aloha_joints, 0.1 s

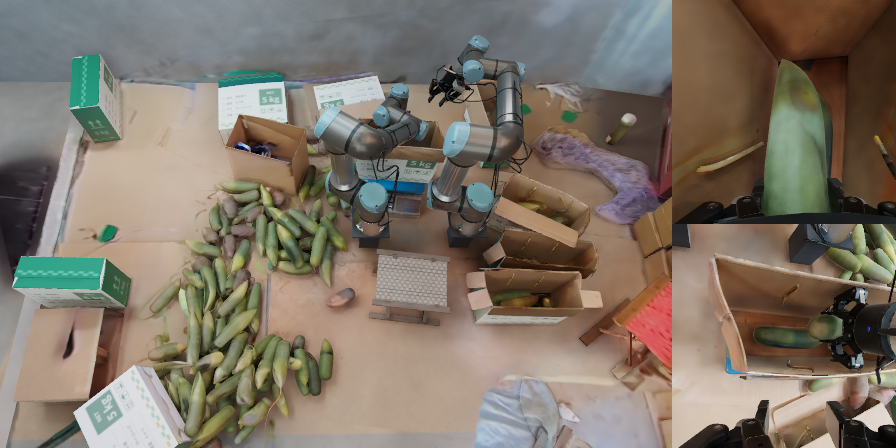R joints 79 -95 103 -86 -69 -11, 434 -64 470, -11 40 -91, 7 92 39, 50. L joints 55 -97 131 -116 -96 57, 333 107 283, -18 0 -98, 98 -4 -18, 51. Camera -949 364 2039, 45 0 -89, 0 -100 0
[0.954, -1.690, 2.292, -2.023, -1.667, 1.001, 0.59, 1.373, -1.663, 1.796, -1.500, -1.198, -0.188, 0.57]

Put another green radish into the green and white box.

[0.955, -1.617, 2.348, -2.151, -1.668, 1.003, 0.13, 1.373, -1.663, 1.796, -1.500, -1.198, -0.188, 0.57]
